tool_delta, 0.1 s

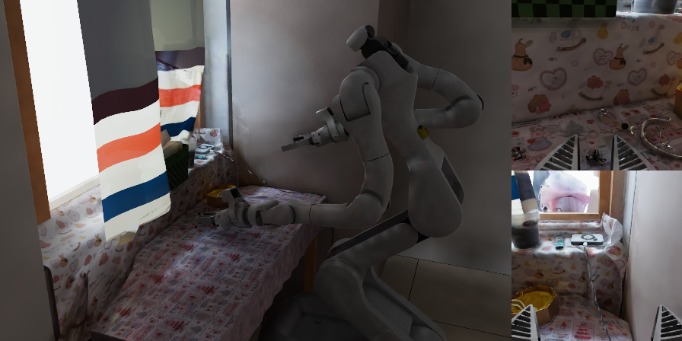R 135 630 2032, -85 37 38, 40 -1 91, 119. L -189 823 1765, -70 33 63, 67 0 74, 32. Camera 847, 0 34 94, 100 0 0

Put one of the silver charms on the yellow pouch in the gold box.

L496500504500500500501
